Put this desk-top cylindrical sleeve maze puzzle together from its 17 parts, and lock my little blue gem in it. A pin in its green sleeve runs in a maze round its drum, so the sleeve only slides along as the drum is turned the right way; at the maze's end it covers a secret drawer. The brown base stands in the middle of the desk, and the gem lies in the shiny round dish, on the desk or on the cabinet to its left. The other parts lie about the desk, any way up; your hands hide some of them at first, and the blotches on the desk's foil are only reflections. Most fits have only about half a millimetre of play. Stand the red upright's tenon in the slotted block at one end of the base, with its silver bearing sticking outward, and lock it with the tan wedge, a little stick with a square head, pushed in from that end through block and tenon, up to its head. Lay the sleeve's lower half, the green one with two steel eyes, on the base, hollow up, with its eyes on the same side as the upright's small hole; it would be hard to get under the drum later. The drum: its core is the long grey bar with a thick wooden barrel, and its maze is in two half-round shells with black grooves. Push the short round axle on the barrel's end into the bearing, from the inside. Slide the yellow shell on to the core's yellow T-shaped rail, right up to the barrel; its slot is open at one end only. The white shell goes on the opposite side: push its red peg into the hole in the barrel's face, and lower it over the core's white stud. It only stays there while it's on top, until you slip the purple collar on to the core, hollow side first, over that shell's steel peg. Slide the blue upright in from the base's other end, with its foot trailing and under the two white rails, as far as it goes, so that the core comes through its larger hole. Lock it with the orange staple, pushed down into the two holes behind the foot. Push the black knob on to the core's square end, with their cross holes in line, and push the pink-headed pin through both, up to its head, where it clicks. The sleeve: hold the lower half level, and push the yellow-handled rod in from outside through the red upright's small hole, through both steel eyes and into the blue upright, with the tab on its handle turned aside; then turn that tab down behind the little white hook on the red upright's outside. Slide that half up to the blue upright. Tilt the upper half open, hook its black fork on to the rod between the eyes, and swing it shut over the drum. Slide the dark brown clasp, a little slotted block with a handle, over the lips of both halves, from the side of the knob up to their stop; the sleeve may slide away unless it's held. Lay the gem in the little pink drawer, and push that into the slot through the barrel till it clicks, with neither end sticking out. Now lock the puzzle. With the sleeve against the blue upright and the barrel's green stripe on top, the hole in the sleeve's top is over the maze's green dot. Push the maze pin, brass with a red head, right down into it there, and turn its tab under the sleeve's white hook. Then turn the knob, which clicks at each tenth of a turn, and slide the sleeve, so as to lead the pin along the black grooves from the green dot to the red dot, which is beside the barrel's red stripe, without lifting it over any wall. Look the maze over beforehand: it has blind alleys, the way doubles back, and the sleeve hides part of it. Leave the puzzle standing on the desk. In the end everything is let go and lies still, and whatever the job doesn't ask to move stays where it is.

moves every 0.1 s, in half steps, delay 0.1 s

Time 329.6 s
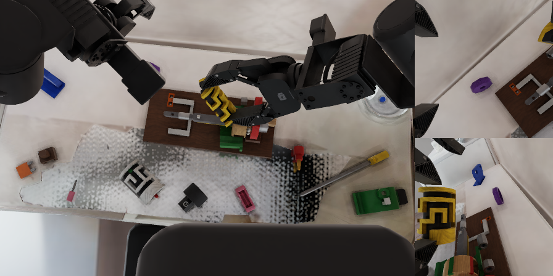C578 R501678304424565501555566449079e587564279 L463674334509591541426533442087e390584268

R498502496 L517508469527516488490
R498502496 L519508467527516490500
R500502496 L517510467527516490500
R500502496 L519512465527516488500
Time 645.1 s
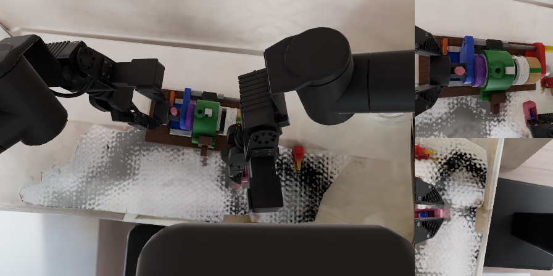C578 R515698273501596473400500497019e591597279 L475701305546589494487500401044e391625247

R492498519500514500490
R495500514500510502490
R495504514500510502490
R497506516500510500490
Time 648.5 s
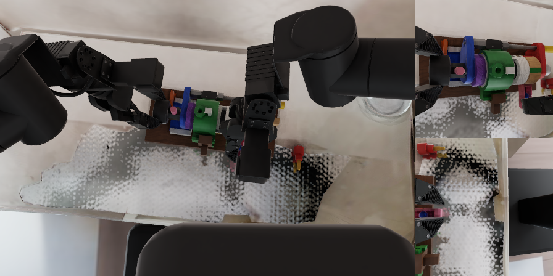C578 R514699282496596472401499513019e590599279 L474701306546589495488501401044e391625247

R505500539506504498490
R505502537506504498490 L502500496
R504500526506504498490 L502500496
R504500506
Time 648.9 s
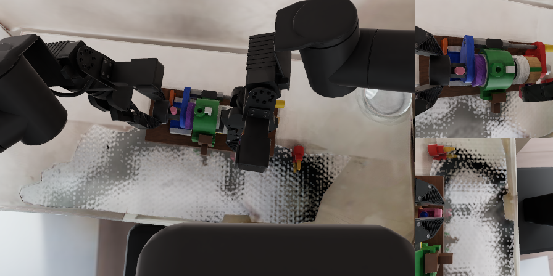C578 R514699288496597475401500515020e590598279 L474701306546589495488501401044e391625247

R504500506
R502500504
R502500504
R502500504
R502500504
R502500504
R502500504
R502500504
hold
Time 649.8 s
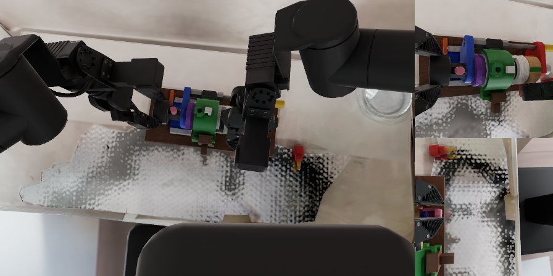C578 R514699288496597475401500515019e590598279 L474701306546589495488501401044e391625247

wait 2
R502500500500500500516
R500500500500500500516
R500498500500500500514
R500500498500498500506
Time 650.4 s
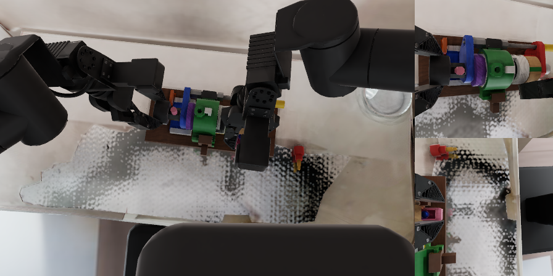C578 R514699289496597476401499515031e590598279 L475701305546589495487500401044e391625247

hold
hold
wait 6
R499500490
R497502482
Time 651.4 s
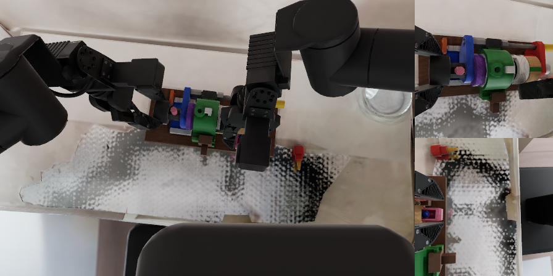C578 R514699288496597476401499514034e590598279 L475701305546589495487500401044e391625247

R500504478502498500500
R501504482
R499502482502500500500
R497502486
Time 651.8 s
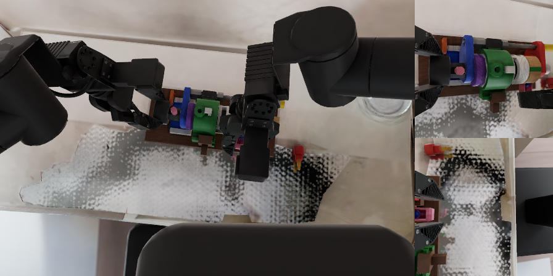C578 R514700285496597477401499513034e591598279 L475701305546589495487500401044e391625247

R497504484502498500500
R499504486
R501502488500500500466
R500500496500500500466
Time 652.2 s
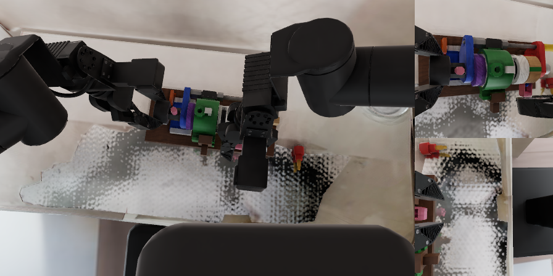C578 R513700282497598478401499512025e591598278 L475701305546589495487500401044e391625247

R502502498500500500476
R502502500500500500495
R500500498
hold
